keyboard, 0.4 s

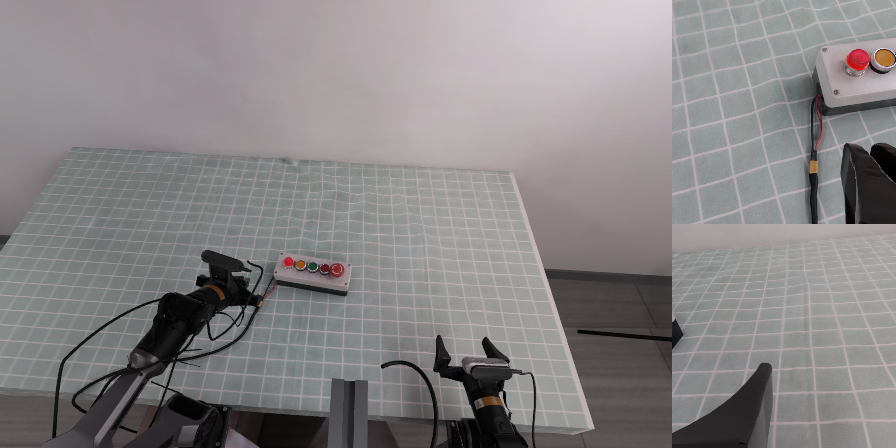R 293 799 243, -4 31 95, 100 10 0, 100. L -199 754 364, 21 75 63, 94 1 -33, 6. Camera 935, 1 82 57, 100 -2 0

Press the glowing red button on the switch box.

L> d36 f13 w39 k8 e3 j3 x6
